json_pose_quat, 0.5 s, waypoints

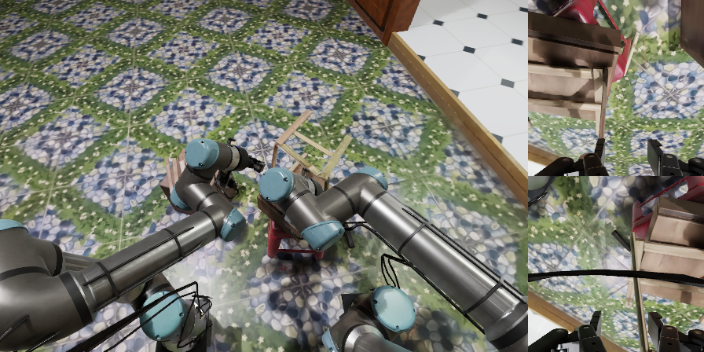R 298 -156 576, 35 -51 -79, 62 76 -21, 53. L 459 53 552, 50 -40 -77, 59 81 -4, 48. Camera -127 20 1312, 57 0 -82, -3 -100 -2
{"right": {"position": [0.298, -0.156, 0.576], "rotation": [0.260, 0.288, 0.900, -0.198], "gripper": 0.053}, "left": {"position": [0.459, 0.053, 0.552], "rotation": [0.316, 0.283, 0.897, -0.125], "gripper": 0.048}}

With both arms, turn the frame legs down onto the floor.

{"right": {"position": [0.319, -0.148, 0.542], "rotation": [0.259, 0.297, 0.895, -0.207]}, "left": {"position": [0.462, 0.012, 0.530], "rotation": [0.320, 0.300, 0.889, -0.132]}}
